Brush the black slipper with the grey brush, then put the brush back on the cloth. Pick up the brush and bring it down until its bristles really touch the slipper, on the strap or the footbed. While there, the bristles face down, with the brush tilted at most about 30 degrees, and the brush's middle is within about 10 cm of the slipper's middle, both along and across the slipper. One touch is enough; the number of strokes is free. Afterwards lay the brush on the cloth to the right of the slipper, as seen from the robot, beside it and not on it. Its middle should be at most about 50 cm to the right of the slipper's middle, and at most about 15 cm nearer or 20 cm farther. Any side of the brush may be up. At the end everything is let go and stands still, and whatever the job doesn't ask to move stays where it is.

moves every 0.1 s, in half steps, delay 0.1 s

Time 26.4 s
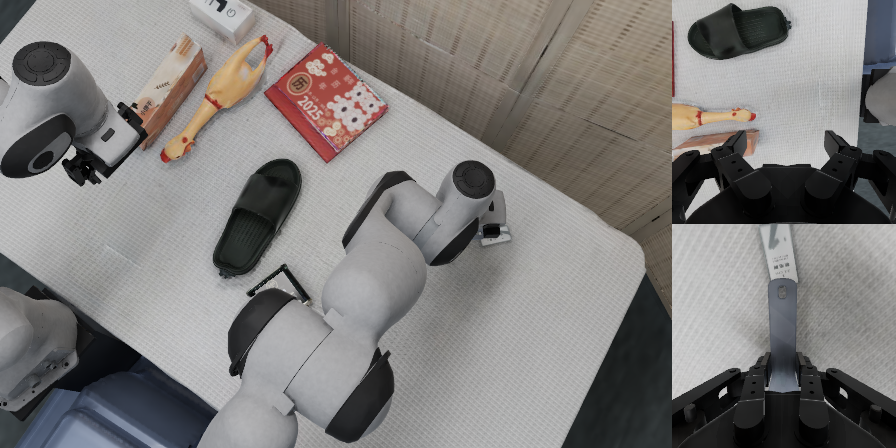C574 R559849343500600500503500400026e496720267 L410784358498600501438500422085e338697266

R502502501500500500474
R502502501500500500474
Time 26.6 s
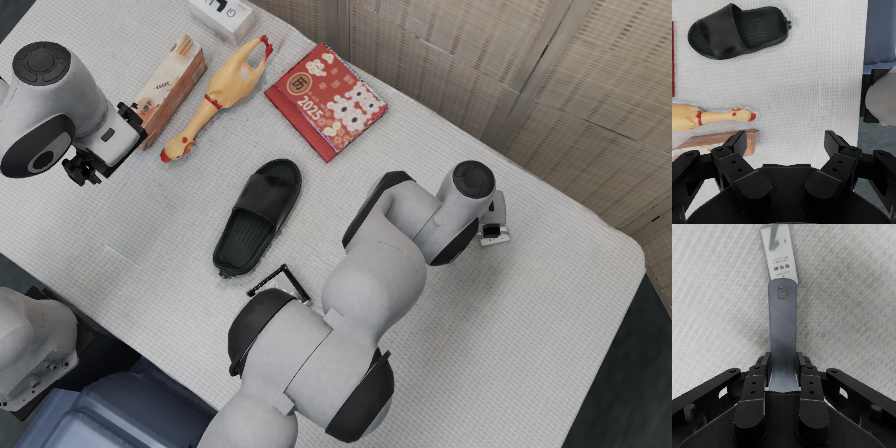C574 R559849343500600500503500400026e496720267 L410784358498600501438500422085e338697266

hold
R489480501
R477458502
R449416502
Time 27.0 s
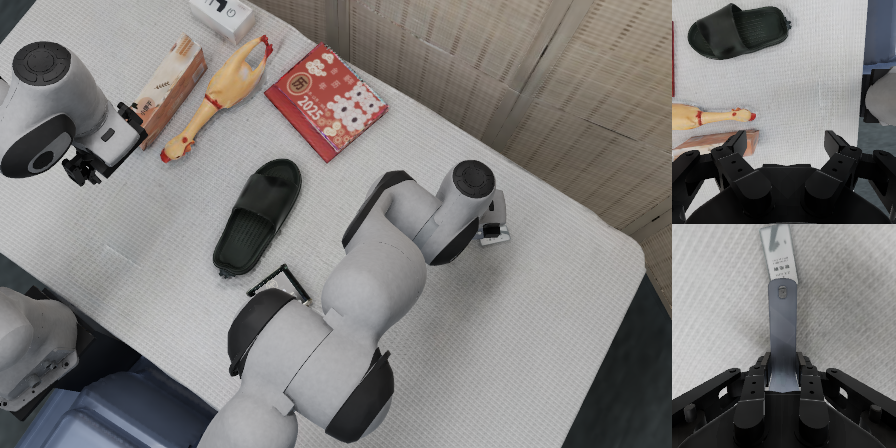C574 R558847344500600500503500400026e495719267 L410784358498600501438500422085e338697266

R433392502
R410400503
